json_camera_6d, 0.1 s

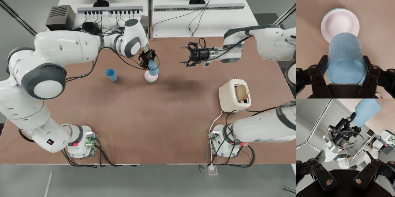R 215 -286 766, -100 2 1, 3 95 30, 85. L 23 -250 871, 30 34 89, 58 -81 12, 61. Camera 932, -1 -35 -94
{"right": {"position": [0.215, -0.286, 0.766], "rotation": [0.005, -0.298, 0.955, 0.027, 0.954, 0.298], "gripper": 0.085}, "left": {"position": [0.023, -0.250, 0.871], "rotation": [-0.762, -0.478, 0.437, 0.577, -0.808, 0.120], "gripper": 0.061}}

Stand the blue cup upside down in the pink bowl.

{"right": {"position": [0.217, -0.285, 0.768], "rotation": [-0.003, -0.301, 0.953, 0.021, 0.953, 0.301], "gripper": 0.085}, "left": {"position": [0.032, -0.254, 0.898], "rotation": [-0.789, -0.546, 0.281, 0.608, -0.761, 0.228], "gripper": 0.022}}
